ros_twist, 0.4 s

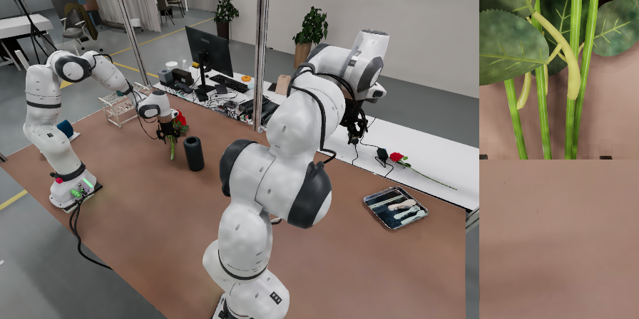R 556 -565 466, 0 -1 -100, -15 -99 1, 88. L 526 387 30, 1 0 -100, 71 -70 0, 68. Camera -192 -650 1000, 59 41 -69, 56 -83 -1

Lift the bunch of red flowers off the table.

right_twist: {linear: {x: 0.000, y: 0.000, z: 0.000}, angular: {x: 0.00, y: 0.00, z: 0.00}}
right_gripper: {position: 0.088}
left_twist: {linear: {x: 0.001, y: 0.001, z: -0.001}, angular: {x: 0.00, y: 0.00, z: 0.00}}
left_gripper: {position: 0.068}
